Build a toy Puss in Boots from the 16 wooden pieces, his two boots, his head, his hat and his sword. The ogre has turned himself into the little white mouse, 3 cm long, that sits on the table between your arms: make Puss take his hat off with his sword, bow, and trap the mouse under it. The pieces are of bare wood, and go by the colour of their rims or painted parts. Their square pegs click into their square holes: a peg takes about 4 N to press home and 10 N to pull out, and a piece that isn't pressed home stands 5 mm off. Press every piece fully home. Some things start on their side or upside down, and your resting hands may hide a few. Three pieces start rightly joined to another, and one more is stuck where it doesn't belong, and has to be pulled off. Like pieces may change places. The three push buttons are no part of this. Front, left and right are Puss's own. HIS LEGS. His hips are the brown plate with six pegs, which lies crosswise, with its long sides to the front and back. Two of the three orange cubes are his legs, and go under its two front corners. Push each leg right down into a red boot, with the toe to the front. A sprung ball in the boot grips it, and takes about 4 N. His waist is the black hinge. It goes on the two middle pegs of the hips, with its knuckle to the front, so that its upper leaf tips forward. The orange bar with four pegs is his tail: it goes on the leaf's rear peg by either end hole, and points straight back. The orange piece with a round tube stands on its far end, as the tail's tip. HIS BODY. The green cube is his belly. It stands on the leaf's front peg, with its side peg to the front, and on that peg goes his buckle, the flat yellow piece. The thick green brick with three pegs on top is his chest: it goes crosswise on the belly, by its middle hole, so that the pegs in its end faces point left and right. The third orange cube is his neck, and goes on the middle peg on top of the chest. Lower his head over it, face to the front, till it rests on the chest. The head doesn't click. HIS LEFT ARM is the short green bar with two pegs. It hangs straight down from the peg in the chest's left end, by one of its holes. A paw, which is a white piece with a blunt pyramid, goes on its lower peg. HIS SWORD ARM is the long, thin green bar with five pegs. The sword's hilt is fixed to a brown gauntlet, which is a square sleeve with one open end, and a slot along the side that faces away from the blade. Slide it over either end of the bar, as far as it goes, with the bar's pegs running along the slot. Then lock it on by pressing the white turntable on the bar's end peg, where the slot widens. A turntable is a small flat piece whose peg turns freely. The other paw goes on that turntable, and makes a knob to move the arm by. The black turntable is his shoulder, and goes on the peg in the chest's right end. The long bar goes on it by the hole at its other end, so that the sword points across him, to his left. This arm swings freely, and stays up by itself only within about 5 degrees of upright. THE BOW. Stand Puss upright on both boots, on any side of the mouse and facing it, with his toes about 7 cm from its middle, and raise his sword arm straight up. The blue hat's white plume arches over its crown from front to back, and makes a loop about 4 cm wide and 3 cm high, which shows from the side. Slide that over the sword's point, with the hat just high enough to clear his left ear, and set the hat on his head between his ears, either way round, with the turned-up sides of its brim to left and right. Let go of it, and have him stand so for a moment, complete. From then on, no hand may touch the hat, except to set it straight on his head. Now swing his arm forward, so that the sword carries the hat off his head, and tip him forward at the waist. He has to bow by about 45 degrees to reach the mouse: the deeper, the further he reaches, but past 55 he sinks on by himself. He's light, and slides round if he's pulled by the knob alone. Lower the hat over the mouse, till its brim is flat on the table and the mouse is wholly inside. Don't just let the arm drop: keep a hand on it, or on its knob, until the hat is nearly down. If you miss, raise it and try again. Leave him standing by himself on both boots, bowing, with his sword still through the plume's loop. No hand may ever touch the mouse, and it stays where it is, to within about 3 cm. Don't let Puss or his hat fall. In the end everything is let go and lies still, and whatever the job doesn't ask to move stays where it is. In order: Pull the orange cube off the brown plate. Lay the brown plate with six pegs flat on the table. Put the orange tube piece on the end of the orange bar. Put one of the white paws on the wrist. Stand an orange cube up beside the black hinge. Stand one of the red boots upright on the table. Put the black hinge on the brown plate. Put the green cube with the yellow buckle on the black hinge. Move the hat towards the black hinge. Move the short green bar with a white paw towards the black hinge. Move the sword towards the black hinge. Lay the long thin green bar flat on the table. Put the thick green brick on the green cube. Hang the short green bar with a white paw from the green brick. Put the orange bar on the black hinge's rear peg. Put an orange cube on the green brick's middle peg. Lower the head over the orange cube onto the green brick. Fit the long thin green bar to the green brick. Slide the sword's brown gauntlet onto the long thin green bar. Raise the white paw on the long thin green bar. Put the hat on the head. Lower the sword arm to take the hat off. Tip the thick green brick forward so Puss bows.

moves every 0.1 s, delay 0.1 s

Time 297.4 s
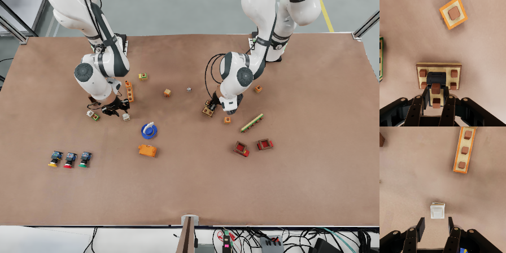C571 R402718345500600499592501539046e388570429 L524722360473595515452500412031e578581432

L501506498
L501506498
L501506498
L501506498
L501506498
L501506498
L501506498
L501506498
L501506498
L501505498
L501505498
L501505498
L501505498
L501502498
L501499498
L501495498
L502491498
L502491498
L502490498
L502491498
L502492498
L502492498
L502492498
L502492498
L502492498
L501492498
L501492499
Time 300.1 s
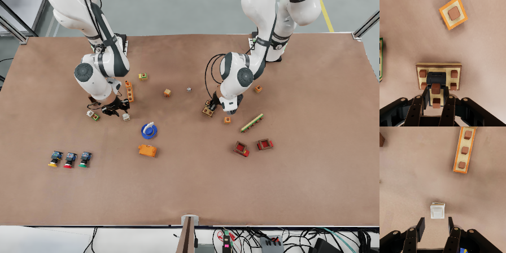C571 R402718345500600499592501539046e388570429 L524722359473595515451500413031e578581431

L499493501
L498494503
L498495504
L499495504
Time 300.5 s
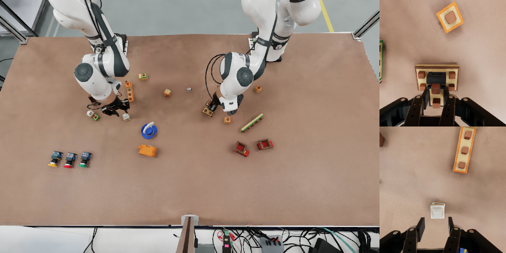C571 R402718345500600499592501539046e388570429 L524721358474596514451500413031e578581432

L500496503
L501497503
L502499503
L502500502
